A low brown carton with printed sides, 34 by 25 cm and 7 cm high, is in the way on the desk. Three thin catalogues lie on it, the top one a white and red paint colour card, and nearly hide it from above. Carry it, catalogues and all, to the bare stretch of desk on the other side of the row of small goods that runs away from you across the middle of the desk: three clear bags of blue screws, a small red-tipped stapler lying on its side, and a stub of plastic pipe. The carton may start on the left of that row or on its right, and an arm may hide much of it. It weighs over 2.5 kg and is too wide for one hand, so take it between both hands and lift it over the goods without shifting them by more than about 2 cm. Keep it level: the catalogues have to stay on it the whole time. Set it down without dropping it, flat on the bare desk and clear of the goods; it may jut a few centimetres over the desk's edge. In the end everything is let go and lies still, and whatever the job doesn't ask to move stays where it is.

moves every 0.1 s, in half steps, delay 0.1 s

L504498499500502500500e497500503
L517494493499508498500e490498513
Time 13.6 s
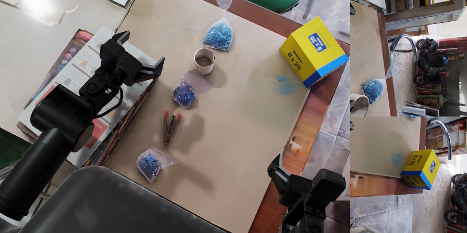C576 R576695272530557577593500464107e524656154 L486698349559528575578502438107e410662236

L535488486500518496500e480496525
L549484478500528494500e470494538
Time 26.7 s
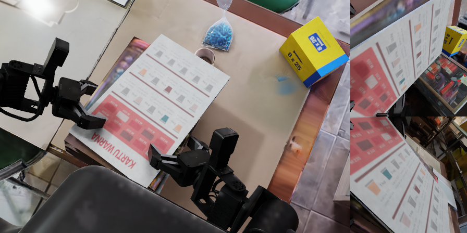C576 R496691284444548567578558523107e585641188 L465691301586548486520442421107e367599286

R518442491513492512500 L613446444498508484500
R517444493513492510500 L612442447499508481500
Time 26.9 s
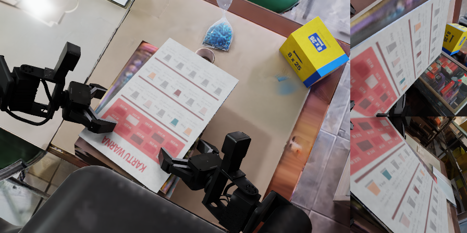C576 R502691282444548567578558524107e588637184 L471691299586549486520442421107e368602286

R516444491511492511500 L612442447499508481500
R514444492512492513500 L611442445497506482500
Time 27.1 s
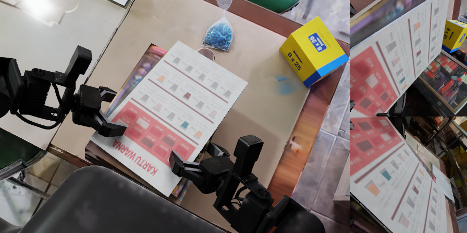C576 R508691280444549567578558524107e590634182 L477691297586549487520442421107e369606287

R514444492513492512500 L611442443497506482500
R514446492513492512500 L609440444497508482500
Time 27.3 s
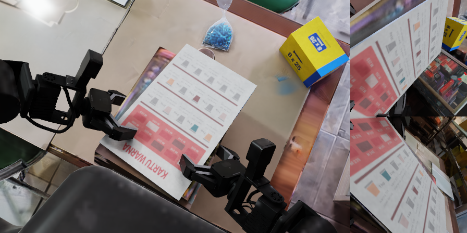C576 R513691279443548567578558524107e593630179 L482691295586549487521442421107e370610287

R514448492512492513500 L611438443498508484500
R512450493512492513500 L610436445498506484500
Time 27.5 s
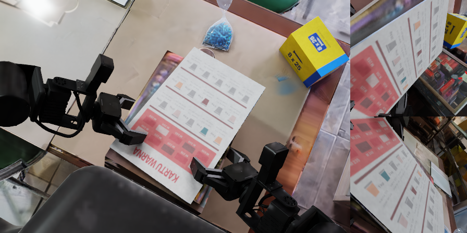C576 R519690277443548567578558525107e594626176 L487692293586549487521442421107e372614287

R515452494511492511500 L613434444497506482500
R517456495511492511500 L614434441497508482500
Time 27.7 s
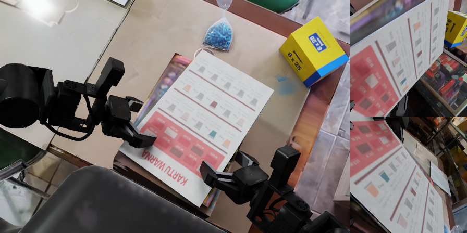C576 R524690275442547567577559525107e596623174 L493692291586549487522442421107e374618287

R517454495513492510500 L612434440497508482500
R517454495513492510500 L612436440497506482500
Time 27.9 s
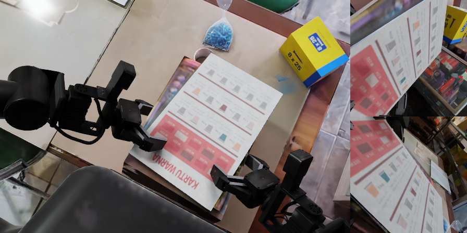C576 R530690273442547566577559525107e597619171 L498692289586549487521442421107e376622288

R516456496513492510500 L612436440497506482500
R514458497511492511500 L610436441496506484500
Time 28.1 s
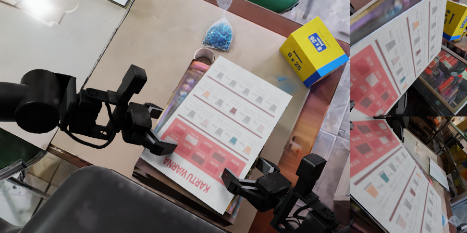C576 R535690271442547567577558526107e597616169 L504691287587548487521442421107e379626288

R514458499511492511500 L610438441496506484500
R514462499512490508500 L610442441496506484500
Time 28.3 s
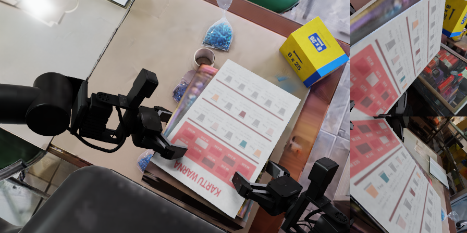C576 R541690269442547566577559525107e598613168 L510691285587548488521442421107e383631288

R513466501512490508500 L609448439496506484500
R508478503513492510500 L604458441496506484500
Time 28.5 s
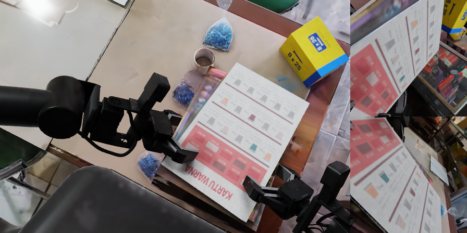C576 R547691267442548566577558526107e598611166 L515692283587548488521442421107e387635288

R502486506513492512500 L600466443496506484500
R491500506512490513500 L592476446496506484500
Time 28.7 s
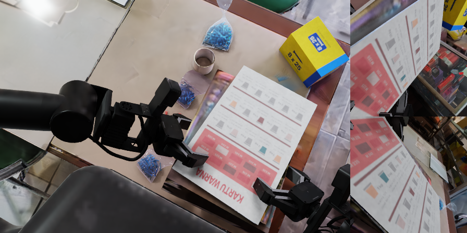C576 R553693266442548566578558526107e598610166 L521694281587548488521442421107e392639288

R481508506511490511500 L585484449494506485500
R466514512512490513500 L573494456494506485500
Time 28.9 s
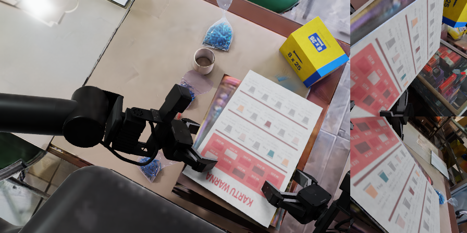C576 R558697264443548566578557526107e598611166 L526697279587548488522442421107e396643287

R457516515512490514500 L564498460495506483500
R445510520512490514500 L553494461494506481500
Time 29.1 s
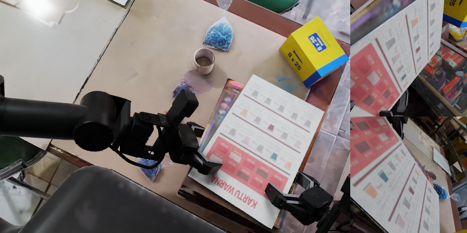C576 R561703264443549566578557526107e598614167 L529703278586549489522443421107e400646285

R437506521512488514500 L547488462493506481500
R433496520512488514500 L543480461493508483500
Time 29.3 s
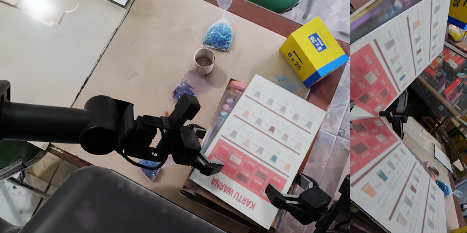C576 R562708263444549567579556525107e597617169 L530708278587549489522443421107e402649284

R432490523512490514500 L543472463493508483500
R432484523512488514500 L546464464494508481500
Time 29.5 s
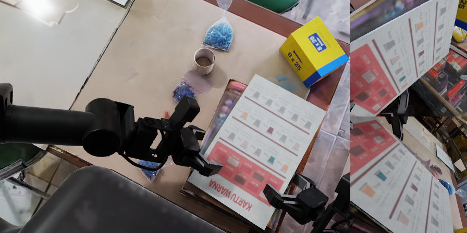C576 R561711263444549567579556525107e596620170 L529712278586549489523443421107e403650283

R432480523513488516500 L545462463494506481500
R431482521510488515500 L545462461493506483500
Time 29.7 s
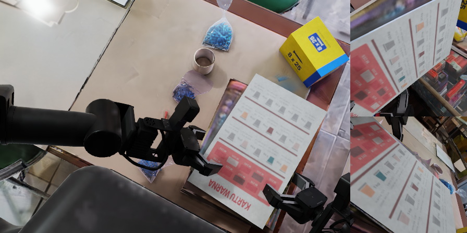C576 R562712264443548567578556526107e596621170 L530713278587548489522443421107e404650283

R428486520510490513500 L543466457492508486500
R500500500500500500500 L500500500500500500500
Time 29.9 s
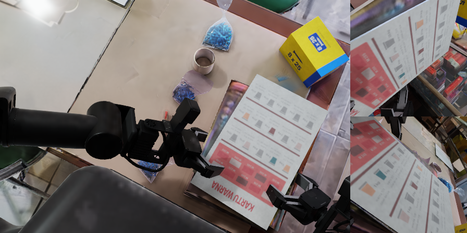C576 R565712263444548568579555526107e596621170 L532712276588546488520441421107e404651282

R500500500500500500500 L500500500
R491500506 L504502500
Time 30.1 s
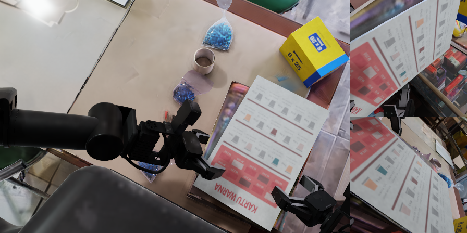C576 R566712263445549568580555525107e596620169 L532712275588545487519441421107e405651282

R506502500 L502502499
hold
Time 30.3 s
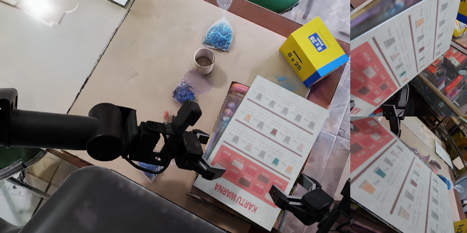C576 R566712263445549568580555525107e596620170 L532712275588545487519441421107e405651282

hold
hold
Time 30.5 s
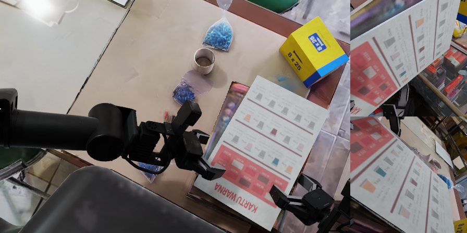C576 R566713263445549568580555525107e596620170 L532712275588545487519441421107e405651282

hold
R507500497 L493502505
R517502493 L484502509
R523500488 L474502510
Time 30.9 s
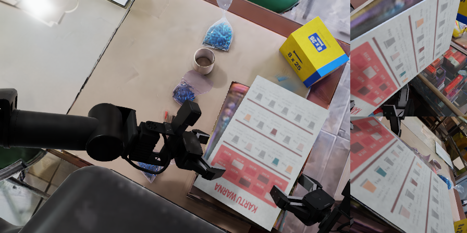C576 R567713262445549568580555525107e596620170 L531712275588545488519441421107e404651282

R526498485 L468502513
R525486481 L470486510
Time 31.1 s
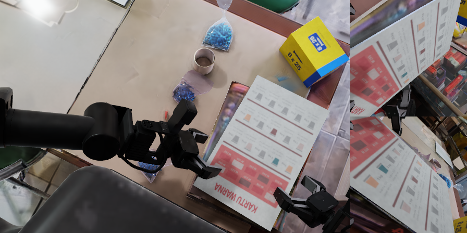C576 R569712261445549568580555526107e596620169 L529712276588545487519441421107e402650282

R522474478 L471472507
R517452478 L473452502
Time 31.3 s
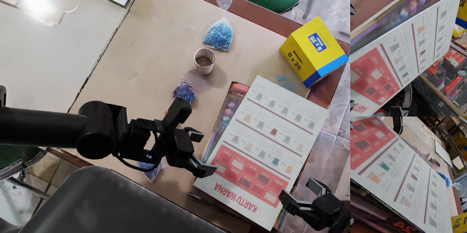C576 R572711260445549568580555525107e597617168 L526710277588545487519441421107e399648283

R513436478 L472440500
R509430479 L476432499
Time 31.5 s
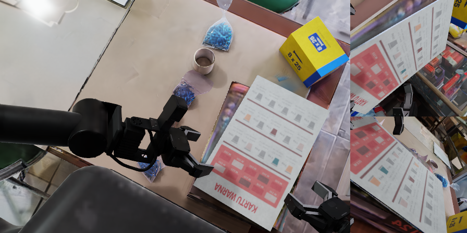C576 R573706257445549568580555525107e597613166 L524705276588545488519441422107e396645284

R509430484 L478432498
R504448488 L487448499
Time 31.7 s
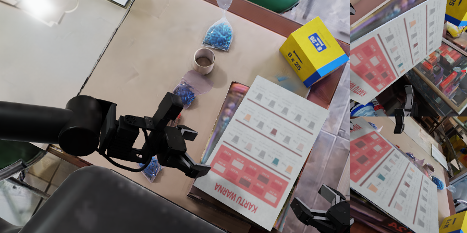C576 R574699255445549568580555525107e598607163 L521698276588545487519441422107e393642285

R501464491 L492466501
R498484494 L494484502
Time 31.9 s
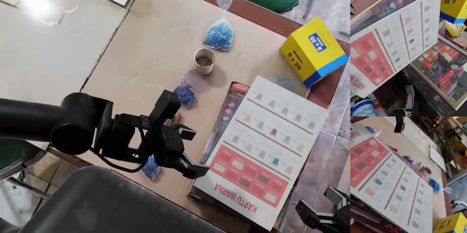C576 R574694254445549568580555525107e598602161 L520693275588545487519441422107e390640286

R502494499 L497494503
L500500504
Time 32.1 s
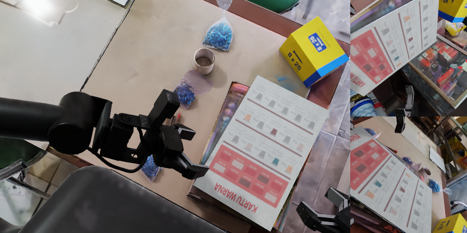C576 R574693254445549568580555525107e598601160 L520692275588545487519441421107e390639286

L500500504
L500500504
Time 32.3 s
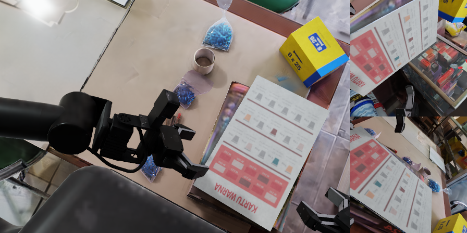C576 R574692254445549568580555525107e598601160 L520692275588545487519441421107e390639286

L500500504
hold
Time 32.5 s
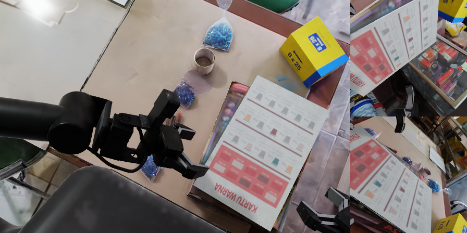C576 R574692254445549568580555525107e598601160 L520692275588545487519441421107e390639286

hold
hold
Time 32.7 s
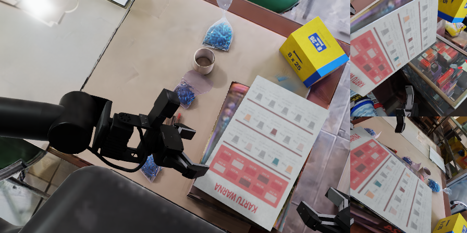C576 R574692254445549568580555525107e598601160 L520692275588545488519441421107e390639286

hold
hold
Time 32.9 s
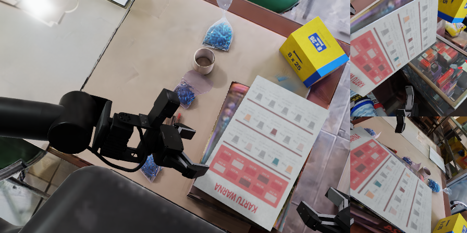C576 R574692254445549568580555525107e598601160 L520692275588545488519441421107e390639286

hold
hold
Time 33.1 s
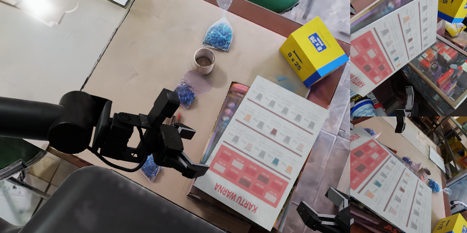C576 R574692254445549568580555525107e598601160 L520692275588545488519441421107e390639286

hold
hold
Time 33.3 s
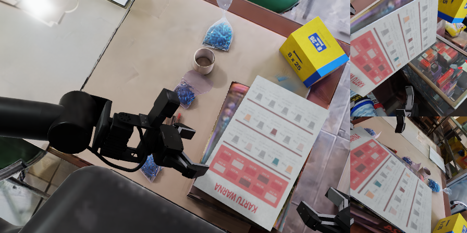C576 R574692254445549568580555525107e598601160 L520692275588545488519441421107e390639286

done
